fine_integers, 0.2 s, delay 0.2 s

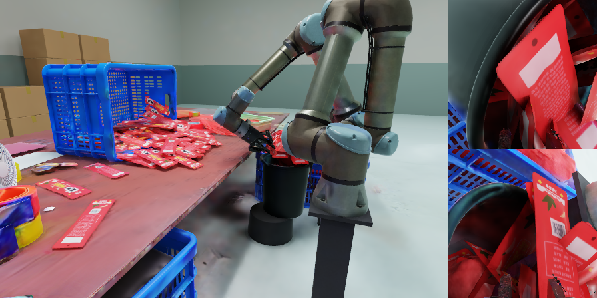R 292 -122 444, -64 -51 -57, -69 6 72, 30. L 117 -133 435, 59 -53 -61, 73 1 69, 29. Camera 62 1084 790, 35 -90 -28, -93 -36 0
29212,-12199,44361,16718,-14037,-2242,3046,11666,-13274,43520,17414,14067,1752,2943

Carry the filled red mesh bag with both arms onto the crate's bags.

28952,-12426,44237,16725,-14044,-2226,2994,11910,-13551,43180,17415,14084,1730,3020
